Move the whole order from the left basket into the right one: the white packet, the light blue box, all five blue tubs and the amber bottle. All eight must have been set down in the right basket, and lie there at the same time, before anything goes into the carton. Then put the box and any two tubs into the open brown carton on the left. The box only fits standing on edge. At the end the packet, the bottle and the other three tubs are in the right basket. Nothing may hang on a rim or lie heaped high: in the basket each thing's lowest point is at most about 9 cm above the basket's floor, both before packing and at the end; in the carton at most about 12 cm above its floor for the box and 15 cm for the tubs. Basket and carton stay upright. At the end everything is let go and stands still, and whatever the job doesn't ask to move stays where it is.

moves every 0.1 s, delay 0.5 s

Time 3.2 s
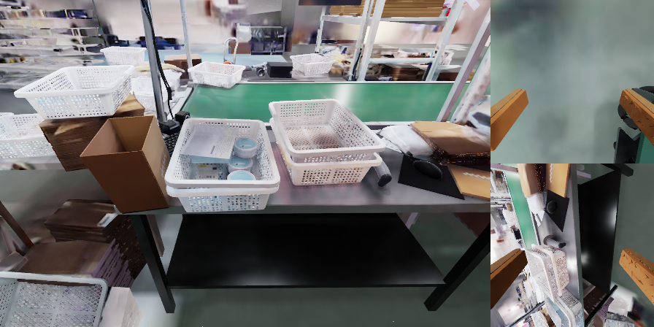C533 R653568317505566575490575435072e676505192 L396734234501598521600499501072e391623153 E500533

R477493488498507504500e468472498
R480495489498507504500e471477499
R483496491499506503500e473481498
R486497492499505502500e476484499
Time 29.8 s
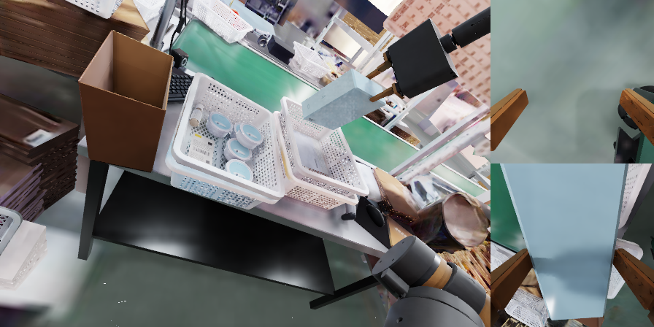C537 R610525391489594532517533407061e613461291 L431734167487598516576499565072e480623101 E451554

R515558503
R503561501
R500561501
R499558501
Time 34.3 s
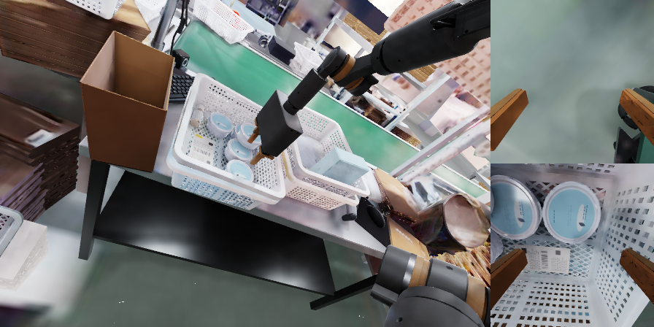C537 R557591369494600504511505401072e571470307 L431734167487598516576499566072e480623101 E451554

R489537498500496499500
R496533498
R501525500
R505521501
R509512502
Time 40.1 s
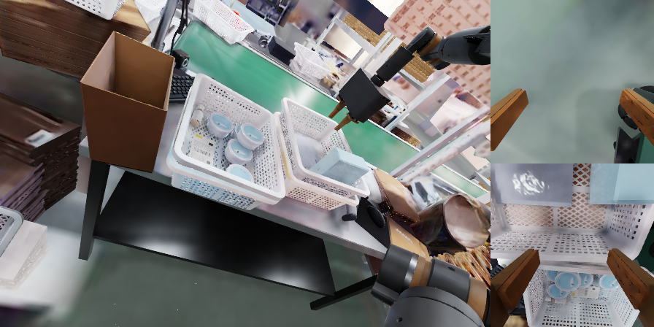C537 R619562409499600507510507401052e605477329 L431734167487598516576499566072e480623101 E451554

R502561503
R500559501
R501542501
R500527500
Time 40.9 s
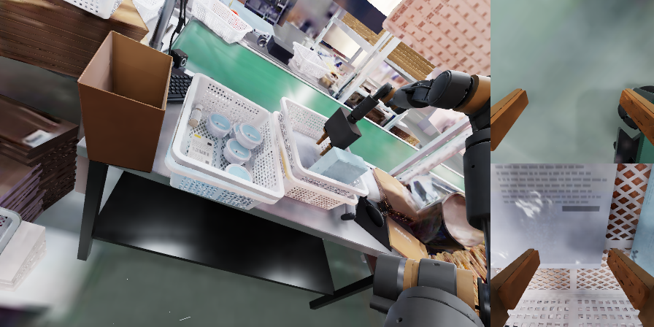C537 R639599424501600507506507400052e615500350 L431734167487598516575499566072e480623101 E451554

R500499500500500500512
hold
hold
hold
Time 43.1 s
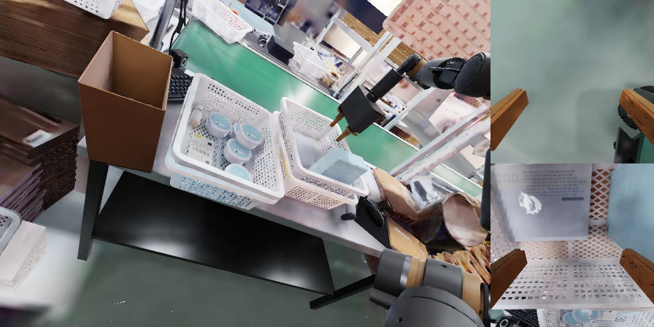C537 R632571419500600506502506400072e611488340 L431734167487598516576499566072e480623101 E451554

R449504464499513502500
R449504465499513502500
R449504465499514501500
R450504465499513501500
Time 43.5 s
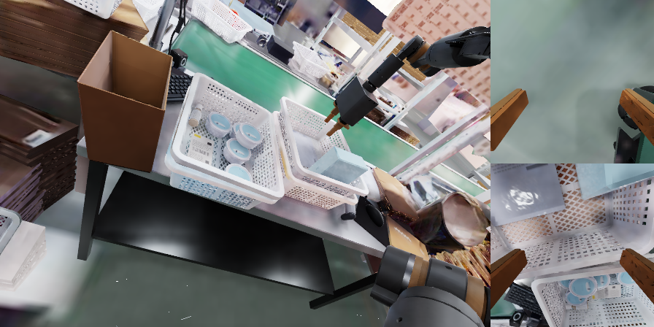C537 R612567405499600505481505402072e596477328 L431734167487598516575499566072e480623101 E451554

R449504465499513502500
R450509466499515502500
R451513467500516502500
R464530476500509501500
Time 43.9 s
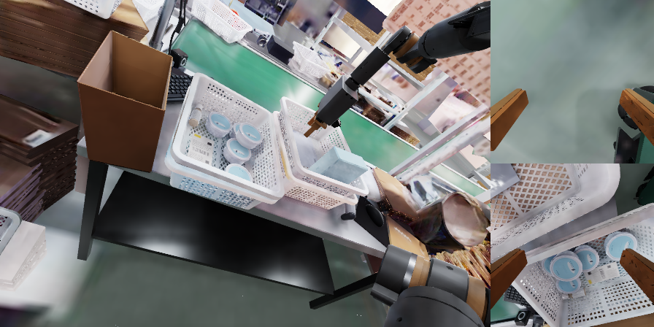C537 R590569390497600504460502408072e580471315 L431734167487598516575499566072e480623101 E451554

R476546485
R487542492
R496533498
R499517499
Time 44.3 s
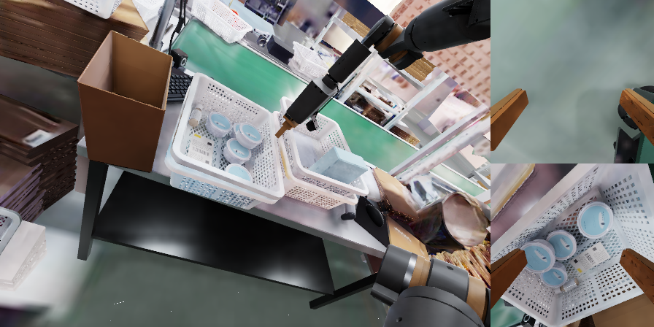C537 R568572375494600504440499420072e566471302 L431734167487598516575499566072e480623101 E451554

R500503499
hold
hold
R501506503499510501500
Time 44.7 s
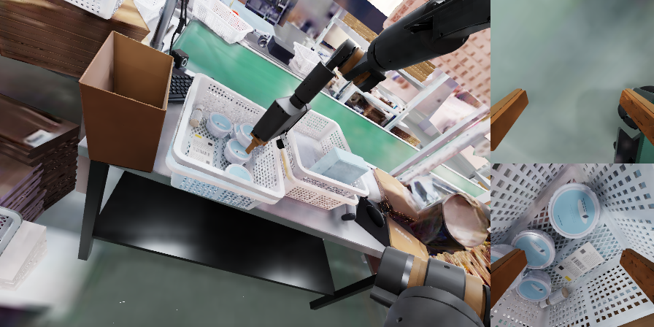C537 R558588370494600504437499422072e558475300 L431734167487598516575499566072e480623101 E451554

R501512506499519501500
R502517508499524500500
R502519509498527501500
R502520508498527501500
R502520508498528501500
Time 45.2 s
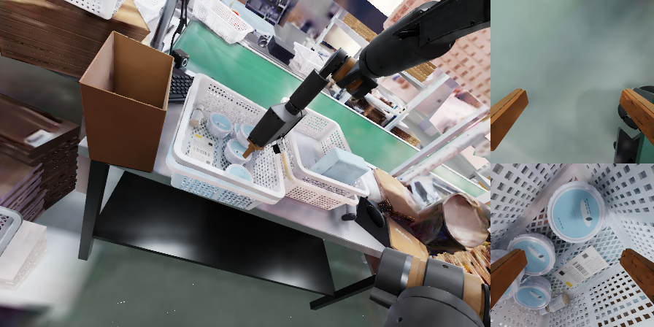C537 R558592370494600504434499425072e557477303 L431734167487598516575499566072e480623101 E451554

R502519508498528501500
R502519508498527501500
R501524505499516500500
R500528503499506500500
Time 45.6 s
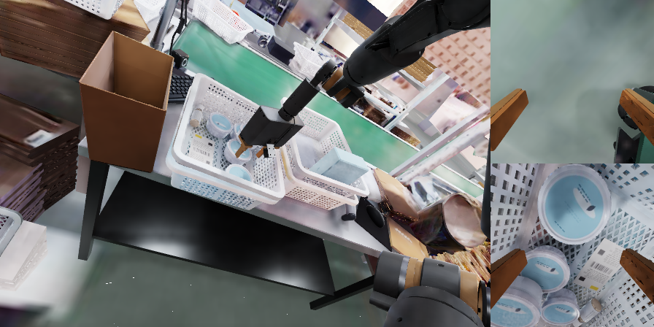C537 R559599373493600504411495455072e552482308 L431734167487598516575499566072e480623101 E451554

R499526498
R500523495
R499513491e494506499
R500506486e494501492
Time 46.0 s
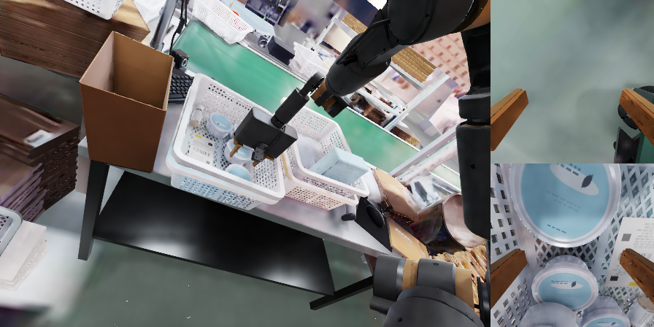C537 R559608377493600504400494494072e548489314 L431734167487598516575499566072e480623101 E451554

R500502492
R500500498
R500500500500500500487
R500499500500500500487
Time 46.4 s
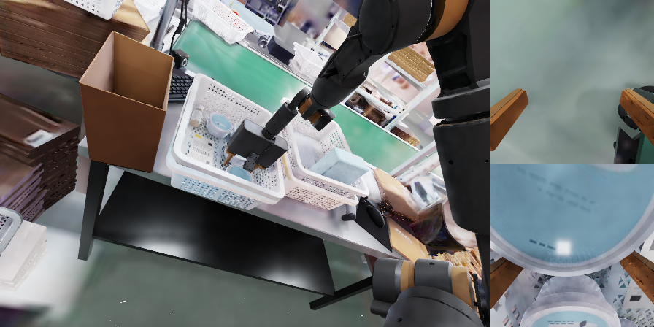C537 R559618377493600504400493498072e547494319 L431734167487598516575499566072e480623101 E451554

R500499500501500500494
hold
hold
hold
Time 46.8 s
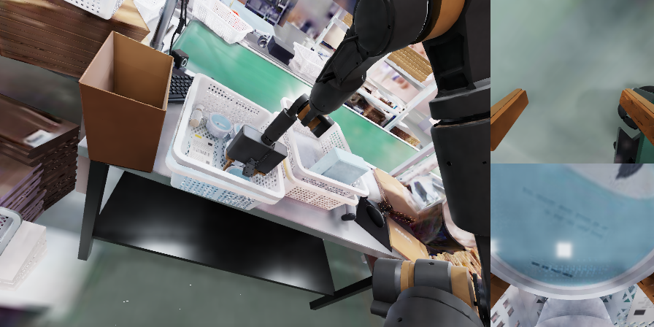C537 R560619373494600503400494498069e545494318 L431734167487598516575499566072e480623101 E451554

R500500500500500500506
hold
hold
hold
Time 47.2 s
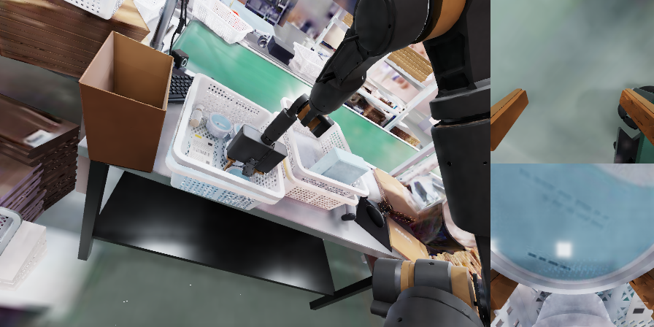C537 R560619374494600504400494498064e545494317 L431734167487598516575499566072e480623101 E451554

R500499501500503500514
R501498503499507500509
R501499496500505500500
R500501489
R500501491
R499500498
R499500500500499500487
R500500500500500500487
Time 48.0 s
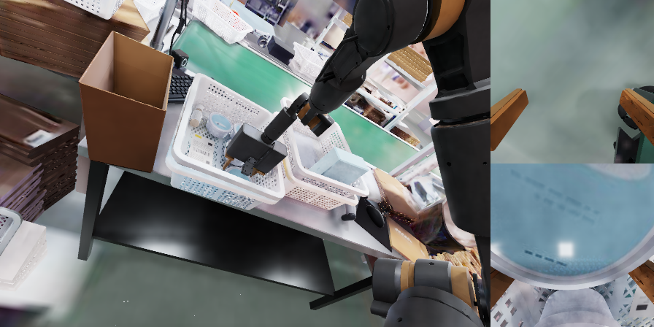C537 R560619374494600504400494504072e545494317 L431734167487598516575499566072e480623101 E451554

R500500500499500500491
R500499500499500500492
R500499501500500500492
hold
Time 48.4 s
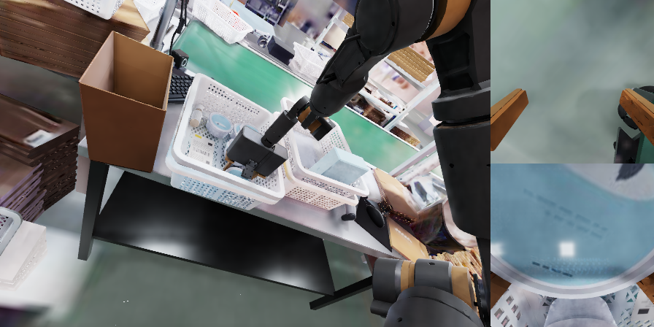C537 R560619372494600505400494505071e544494316 L431734167487598516575499566072e480623101 E451554

hold
hold
hold
hold
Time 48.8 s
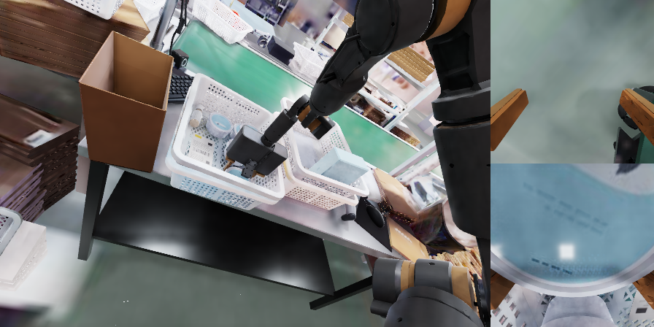C537 R560619372494600504400494504068e544494316 L431734167487598516575499566072e480623101 E451554

R498499504501496500514
R495498509501491500505
R497499500500494500500
R499501489500498500500
R500501492
R500500498
R500500499500500500487
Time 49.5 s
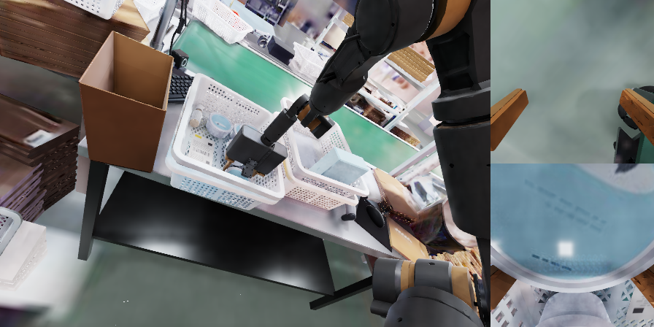C537 R559619373494600504400494499071e544494316 L431734167487598516575499566072e480623101 E451554

R500500500500500500487
R500500500500499500488
R500499500500500500488
R500499500500500500488
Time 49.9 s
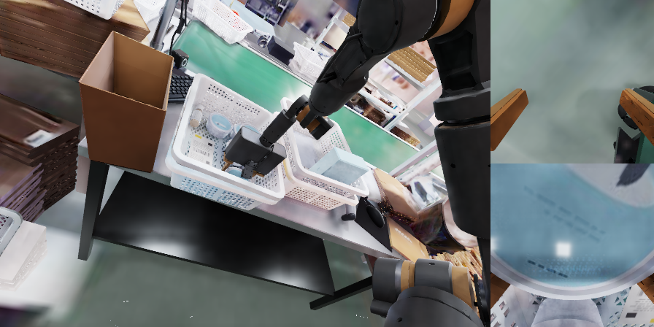C537 R559619371494600504400494496073e545493315 L431734167487598516575499566072e480623101 E451554

hold
hold
hold
hold
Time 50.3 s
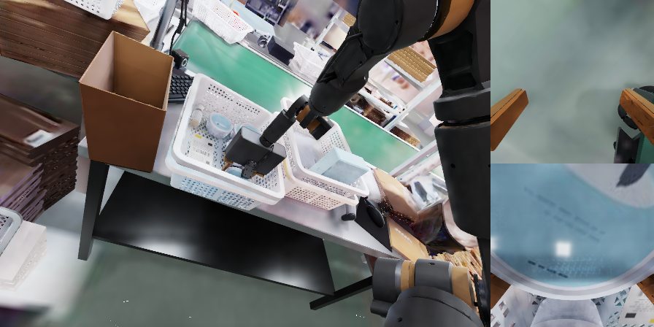C537 R559619371494600504400494496072e545493315 L431734167487598516575499566072e480623101 E451554

R502486502
R503473503
R503471504
R503472505
R502484503
R500496502
hold
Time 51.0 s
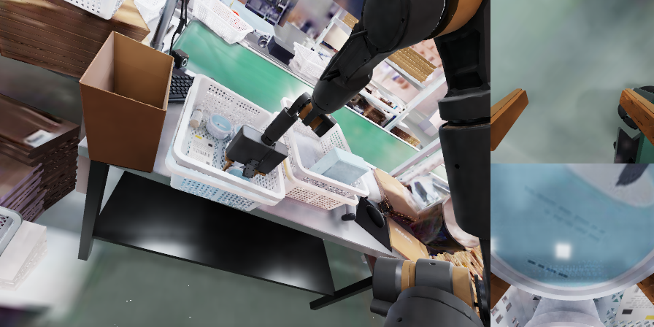C537 R559616370494600503400494495072e545492314 L431734167487598516575499566072e480623101 E451554

hold
R501482500
R502465499
R503448500
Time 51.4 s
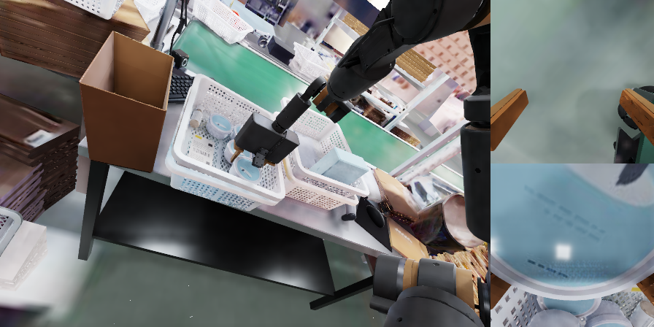C537 R560607372494600504400494495071e547488310 L431734167487598516575499566072e480623101 E451554

R504437499
R505435501
R506435502e505490478
R517448511502492500490e509492495
R528462519502485499490
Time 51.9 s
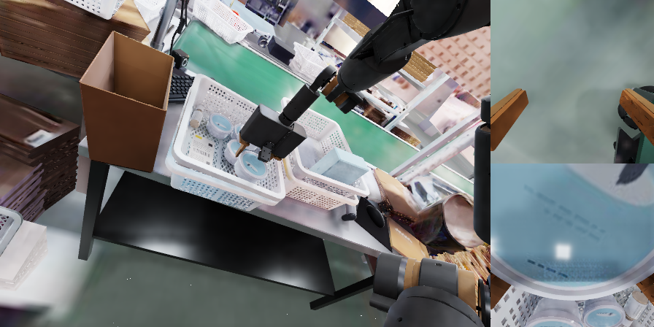C537 R561597371494600503400494495071e548485305 L431734167487598516575499566072e480623101 E451554

R538479524501479498490
R545492531502473498490
R547498532501473498490
R548500532501473498490
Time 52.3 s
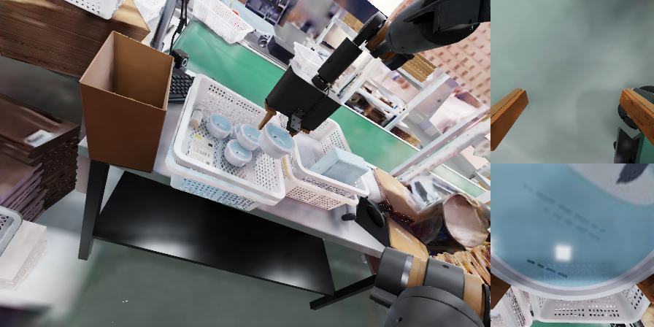C537 R563570371494600503401494492071e553478297 L431734167487598516575499566072e480623101 E451554

R549500533501473498490
R549501533501473498490
R549500533501473498490
R549500533501473498490
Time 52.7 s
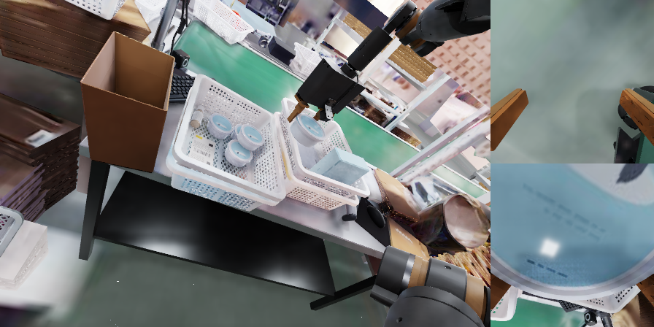C537 R580562382496600503410498456071e565474306 L431734167487598516576499566072e480623101 E451554

R549501533501473498490
R549501533501473498490
R547504532501473498490
R544507530501473498490
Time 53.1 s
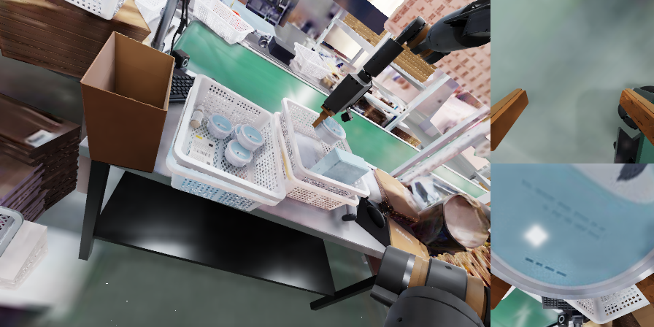C537 R601562397498600504438502422070e583474320 L431734167487598516576499566072e480623101 E451554

R538522526501479498490
R531536522501485499490
R518550514500493500490
R508562507
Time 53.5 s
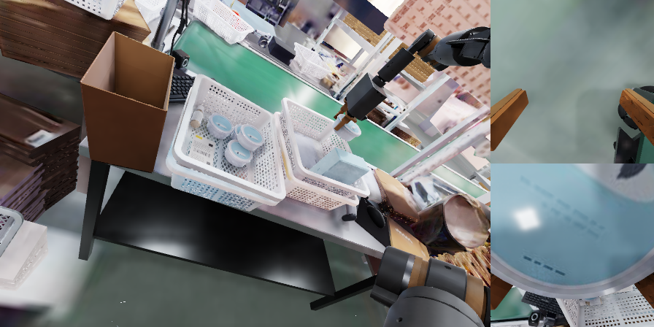C537 R623562411500600506477505403069e601480333 L431734167487598516576499566072e480623101 E451554

R502562504
R501560502
R501543501
R501528499
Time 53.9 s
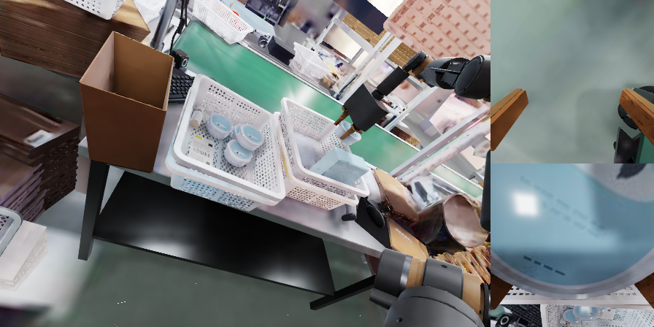C537 R638573422501600507506507400069e614491343 L431734167487598516576499566072e480623101 E451554

R500520500
R500518501
R500510501500500500514
R500502500500500500505
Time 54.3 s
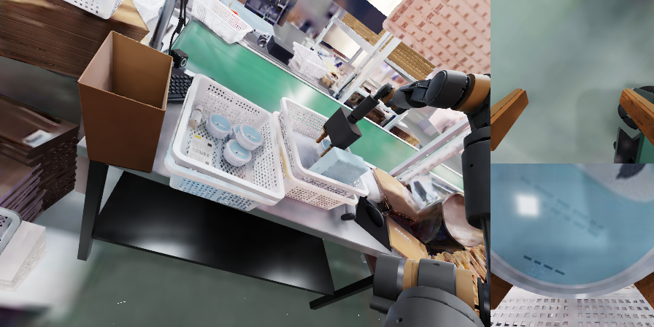C537 R639599424501600506506506400069e614500350 L431734167487598516575499566072e480623101 E451554

hold
hold
hold
hold
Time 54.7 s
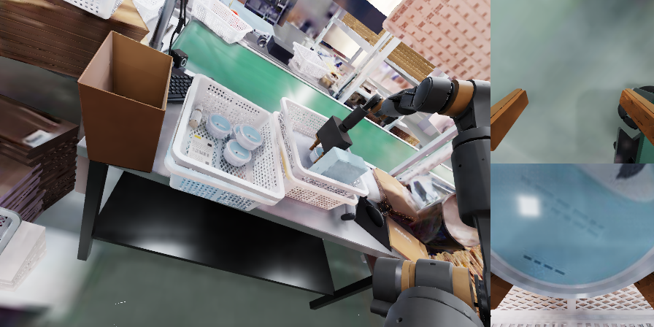C537 R639607424501600506506506400069e614504353 L431734167487598516575499566072e480623101 E451554

hold
hold
hold
hold
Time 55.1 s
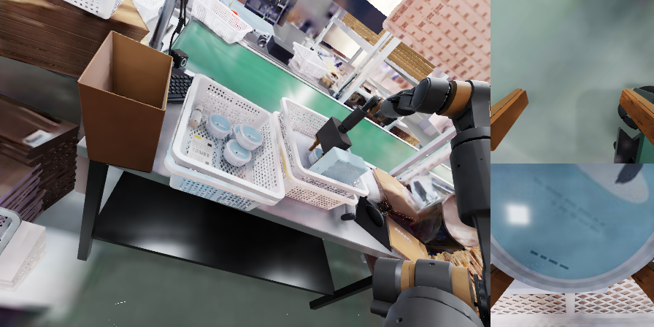C537 R639608424501600506506506400073e614505353 L431734167487598516575499566072e480623101 E451554

R496489499
R492479498
R494460497
R498443497
R498436497
R498437496
R487445484501502500500
R476453473500505500500
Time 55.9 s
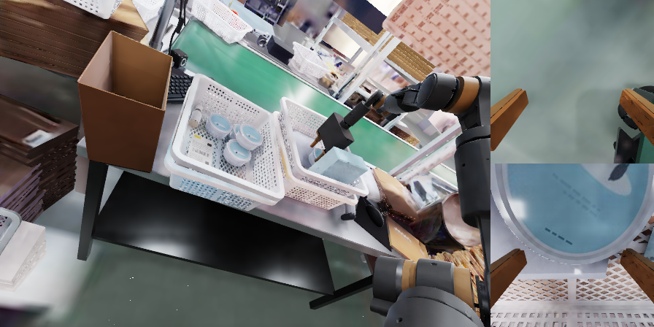C537 R637601424500600506506506400073e613501351 L431734167487598516575499566072e480623101 E451554

R465472463500507502500
R457490458500508502500
R455499454499508502500
R455501454499508502500
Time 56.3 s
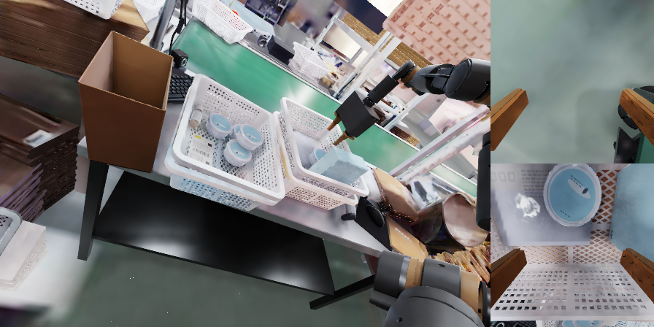C537 R635576420500600506505506400073e612491343 L431734167487598516576499566072e480623101 E451554

R456501453499508502500
R456502453499508502500
R455502453499509502500
R456502454499508502500
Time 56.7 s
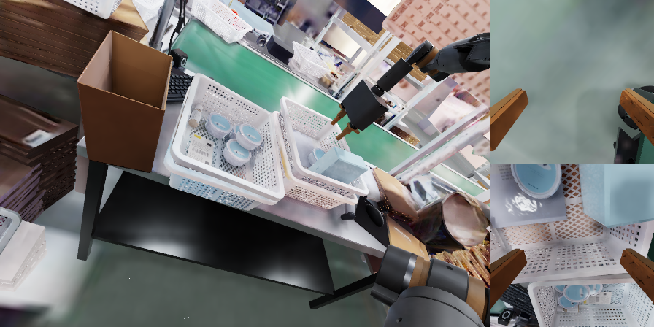C537 R620566404499600505494505400073e601476327 L431734167487598516575499566072e480623101 E451554

R458507456499508502500
R459513455499508501500e469499462
R475521473500504500500
R492528491
